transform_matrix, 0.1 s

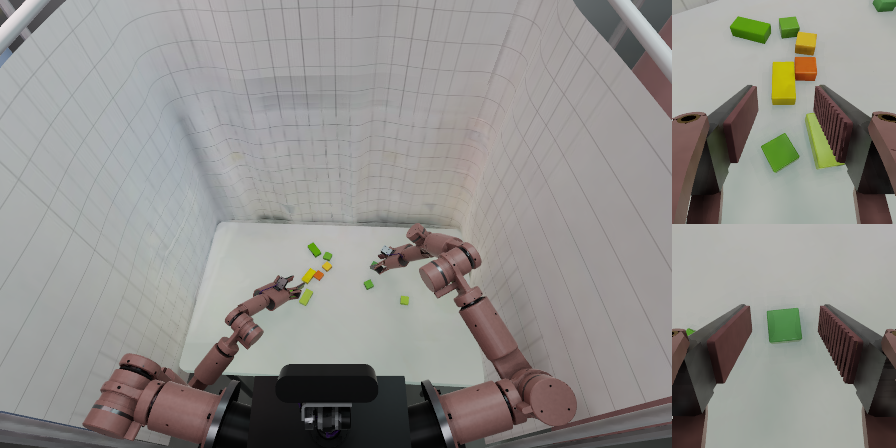R 556 -162 48, 31 44 -84, 82 -58 1, 49. L 461 134 77, 62 -44 -65, -57 -82 0, 42. Camera -132 -23 1340, 55 1 -83, 0 -100 -1
right matrix: 0.483 0.817 0.314 0.556 0.690 -0.576 0.438 -0.162 0.539 0.005 -0.842 0.048; gripper: 0.049
left matrix: 0.532 -0.572 0.624 0.461 -0.370 -0.820 -0.436 0.134 0.761 0.001 -0.648 0.077; gripper: 0.042

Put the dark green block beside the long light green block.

right matrix: 0.483 0.818 0.314 0.556 0.689 -0.576 0.439 -0.162 0.540 0.004 -0.842 0.042; gripper: 0.050
left matrix: 0.532 -0.572 0.624 0.461 -0.370 -0.820 -0.437 0.134 0.762 0.002 -0.648 0.077; gripper: 0.043
